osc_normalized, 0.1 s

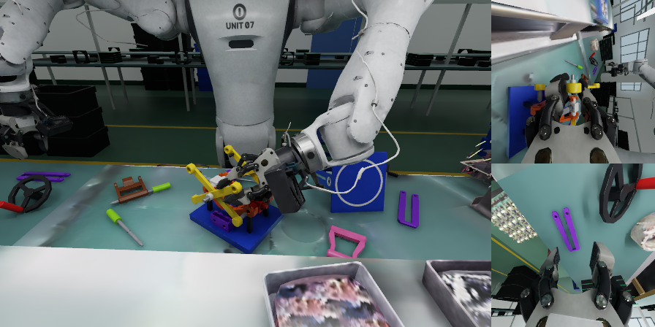R 253 -585 98, 5 -6 -100, 96 -27 6, 59. L 492 -20 139, 21 -90 -37, -33 -43 84, 15. Camera 844 18 394, -87 0 -49, 0 100 0

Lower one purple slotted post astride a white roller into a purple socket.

[-0.019, -0.004, -0.027, 0.014, 0.010, 0.047, 0.02, 0.000, 0.000, 0.000, 0.000, 0.000, 0.000, 1.00]
